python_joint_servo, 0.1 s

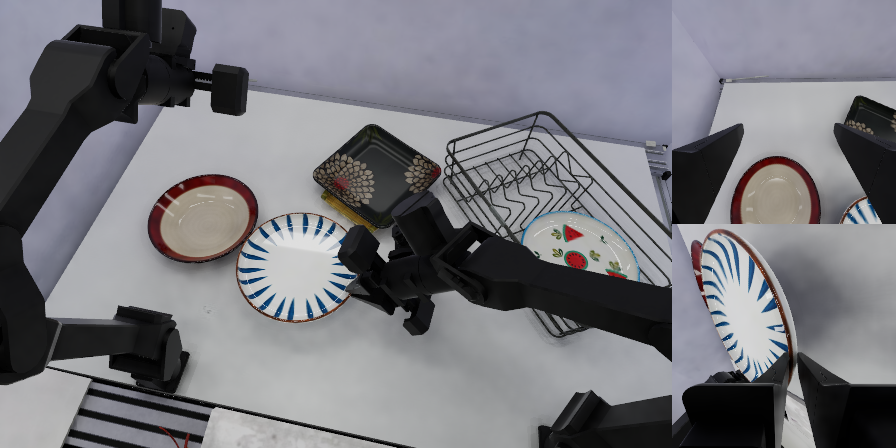R joints 55 84 45 -12 -23 77, 155 31 94, 2 70 -71, -23 -69 -68, 5. L joints -1 70 74 -44 -1 0, 353 304 283, 76 0 -64, -1 -100 -1, 86. Camera -126 7 709, 54 10 -84, 19 -98 1
right.servo_j([0.952, 1.471, 0.794, -0.209, -0.397, 1.339])
right.gripper.move(0.005)
left.servo_j([-0.016, 1.219, 1.295, -0.775, -0.012, 0.008])
left.gripper.move(0.086)

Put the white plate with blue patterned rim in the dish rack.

right.servo_j([0.952, 1.471, 0.793, -0.208, -0.397, 1.339])
right.gripper.move(0.000)
